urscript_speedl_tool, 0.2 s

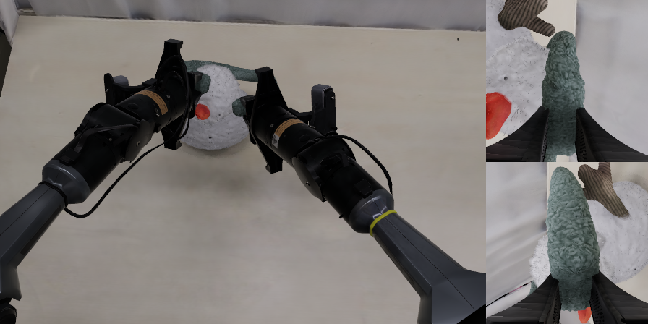R 12 720 354, -40 64 65, 11 74 -66, 19. L -80 702 387, 35 66 66, 7 -72 69, 19. Camera 925, 0 94 34, 100 0 0

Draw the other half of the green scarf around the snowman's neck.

speedl(in_tool([-0.056, 0.111, 0.021, 0.12, -0.18, -0.10]), a=5) # right
rq_move(255) # right
speedl(in_tool([0.045, -0.115, -0.009, -0.25, -0.05, -0.02]), a=5) # left
rq_move(255) # left
